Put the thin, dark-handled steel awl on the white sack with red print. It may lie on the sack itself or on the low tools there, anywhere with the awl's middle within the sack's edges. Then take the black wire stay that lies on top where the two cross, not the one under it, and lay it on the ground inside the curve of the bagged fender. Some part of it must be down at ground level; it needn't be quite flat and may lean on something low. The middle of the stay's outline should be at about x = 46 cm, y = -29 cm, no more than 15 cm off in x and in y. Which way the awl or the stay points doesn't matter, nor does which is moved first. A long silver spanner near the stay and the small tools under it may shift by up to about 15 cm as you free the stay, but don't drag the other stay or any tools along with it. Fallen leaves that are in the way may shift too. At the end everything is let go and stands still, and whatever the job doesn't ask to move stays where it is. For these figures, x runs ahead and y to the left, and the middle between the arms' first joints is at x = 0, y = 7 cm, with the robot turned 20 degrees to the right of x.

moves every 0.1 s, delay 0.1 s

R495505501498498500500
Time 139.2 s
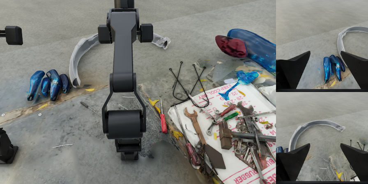C552 R487601400497565576600500504087 L373603396497567574600500504086

R480521503492493499500
R460541503485486497500
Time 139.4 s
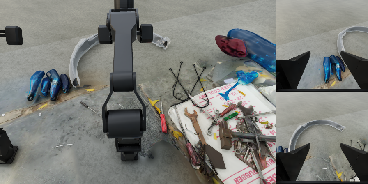C552 R485603400496567574600500506087 L373603396497567574600500504086

R442559498479479494500
R431572487475475491500
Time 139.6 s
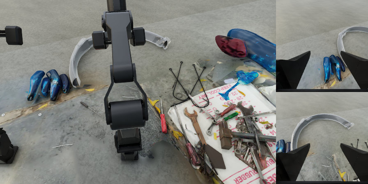C552 R476612400490576565598498518087 L373603396497567574600500504086

R426578473473472488500
R429579460473470486500
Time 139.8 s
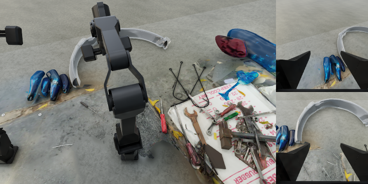C552 R462627397485587547593497536087 L373603396497567574600500504086

R439575449474470484500
R451567444477472484500
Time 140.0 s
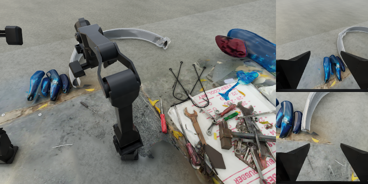C552 R445646385488597522580496560087 L373603396497567574600500504086

R465555445481476485500
R478540455486481487500
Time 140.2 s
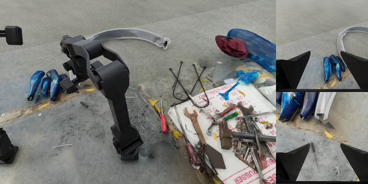C552 R439655376494599510570497571087 L373603396497567574600500504086

R489523473492489492500
R496509489497496497500
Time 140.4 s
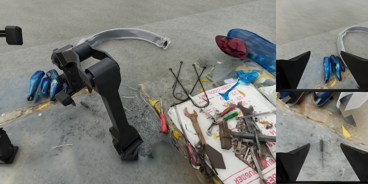C552 R436662367501600501561498579087 L373603396497567574600500504086

hold
hold
